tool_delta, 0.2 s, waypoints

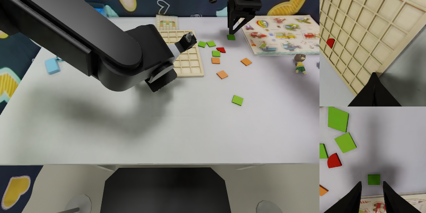R 238 281 457, 0 100 0, 10 0 99, 34. L -15 301 277, 0 85 53, 55 44 -71, 0. Base. Camera 320, 0 87 49, 100 0 0

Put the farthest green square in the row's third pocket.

R497500504500500498501 L497498504500498498500 B500500500
